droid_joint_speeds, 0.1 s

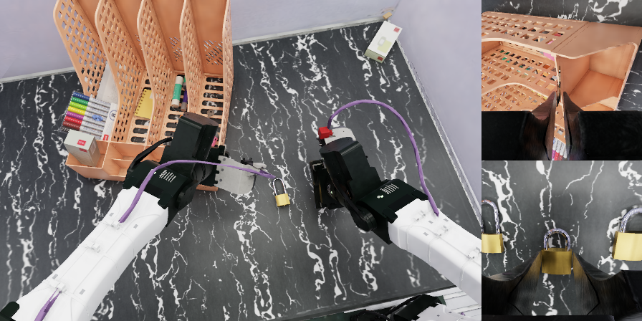R joints 19 83 45 -22 9 17, 296 -221 46, 51 0 -86, -2 -100 -1, 37. L joints -37 110 85 -30 -3 79, 419 44 106, 47 -29 -83, -76 33 -55, 6. Camera 146 -3 753, 34 -6 -94, -20 -98 -1

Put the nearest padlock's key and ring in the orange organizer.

[0.01, 0.08, -0.11, 0.17, 0.02, 0.02, 1.00, 0.00, -0.01, -0.06, 0.16, -0.01, 0.02, 1.00]
